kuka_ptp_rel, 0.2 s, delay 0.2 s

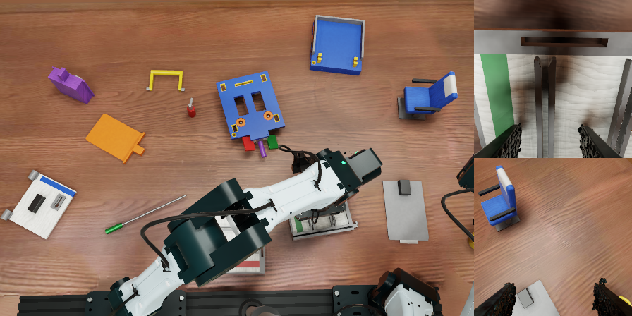R joints -32 50 55 -50 1 0, 218 -393 252, 57 -40 -71, -56 -83 2, 49. L joints -61 128 95 -57 0 -70, 199 -121 27, 0 0 -100, 14 -99 0, 35. Camera 18 46 899, 33 -1 -95, -3 -100 0

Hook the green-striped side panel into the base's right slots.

R: GRIP(48.9)
L: PTP_REL {A1 0.04, A2 -0.02, A3 -0.04, A4 0.13, A5 0.02, A6 0.05}
L: GRIP(26.7)
